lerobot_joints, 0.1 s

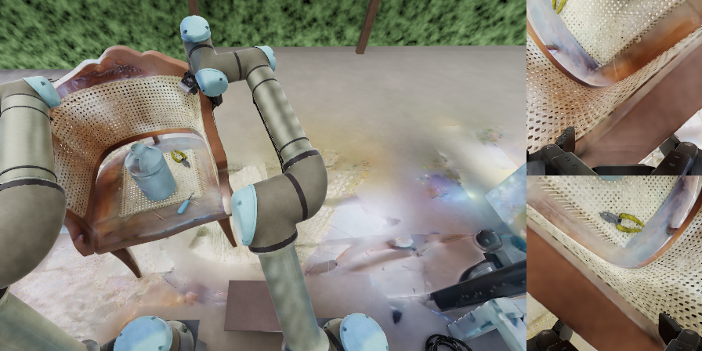R joints 113 -46 25 -94 -91 58, 742 191 426, 39 16 -91, 49 80 35, 88. L joints 120 -73 67 -109 -97 -42, 572 715 422, 41 10 -91, -87 34 -36, 88. Camera -64 -24 930, 65 -1 -76, -1 -100 0
{"right_j1.pos": 113.2, "right_j2.pos": -46.2, "right_j3.pos": 25.3, "right_j4.pos": -94.1, "right_j5.pos": -91.0, "right_j6.pos": 57.9, "right_grip.pos": 100, "left_j1.pos": 119.7, "left_j2.pos": -72.9, "left_j3.pos": 67.2, "left_j4.pos": -109.3, "left_j5.pos": -97.3, "left_j6.pos": -42.3, "left_grip.pos": 100}

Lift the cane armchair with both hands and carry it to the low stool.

{"right_j1.pos": 113.1, "right_j2.pos": -45.4, "right_j3.pos": 21.6, "right_j4.pos": -92.2, "right_j5.pos": -90.7, "right_j6.pos": 59.0, "right_grip.pos": 71, "left_j1.pos": 119.8, "left_j2.pos": -73.1, "left_j3.pos": 65.4, "left_j4.pos": -108.3, "left_j5.pos": -97.7, "left_j6.pos": -43.0, "left_grip.pos": 70}
